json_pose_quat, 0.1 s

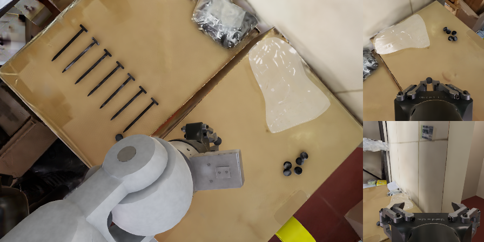R 420 -334 205, 93 27 -25, 27 -96 0, 102. L 526 9 98, 7 -45 -89, -99 -15 0, 14. Camera 596 150 729, -5 -12 -99, 1 -99 12
{"right": {"position": [0.420, -0.334, 0.205], "rotation": [0.086, -0.784, -0.108, -0.605], "gripper": 0.102}, "left": {"position": [0.526, 0.009, 0.098], "rotation": [0.154, 0.739, -0.632, 0.179], "gripper": 0.014}}

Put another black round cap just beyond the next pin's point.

{"left": {"position": [0.528, 0.073, 0.094], "rotation": [0.136, 0.795, -0.559, 0.192], "gripper": 0.000}}
